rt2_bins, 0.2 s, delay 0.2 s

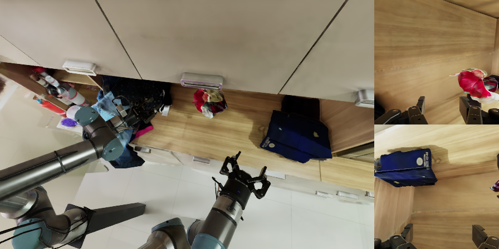R 438 -449 303, 87 -35 -35, 37 93 0, 87. L 644 3 220, 77 -62 -17, -63 -78 0, 55. Camera 306 -318 876, 35 19 -92, 22 -97 -12

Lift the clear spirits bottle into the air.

0 128 128 128 128 128 128 1 116 146 133 128 128 128 97
